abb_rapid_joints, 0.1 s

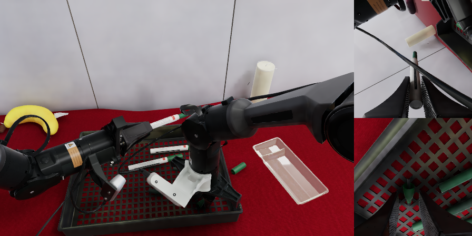R joints 38 127 -79 -3 50 -94, 299 -61 19, -3 -2 -100, 69 72 -3, 23. L joints -14 114 -42 48 -63 99, 376 54 171, 52 -84 -16, 28 34 -89, 13. Camera -16 6 570, 73 -4 -69, -8 -100 -3
T_ROB_R: MoveAbsJ [37.5,126.8,-78.6,-3.4,49.8,-93.8], vmax, fine, tool0;
T_ROB_R: g_MoveTo 23.3;
T_ROB_L: MoveAbsJ [-14.1,113.8,-42.1,48.5,-63.3,98.8], vmax, fine, tool0;
T_ROB_L: g_MoveTo 12.6;

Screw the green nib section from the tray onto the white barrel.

T_ROB_R: MoveAbsJ [37.5,126.9,-77.4,-3.5,48.0,-93.4], vmax, fine, tool0;
T_ROB_R: g_MoveTo 20.2;
T_ROB_L: g_MoveTo 0.0;
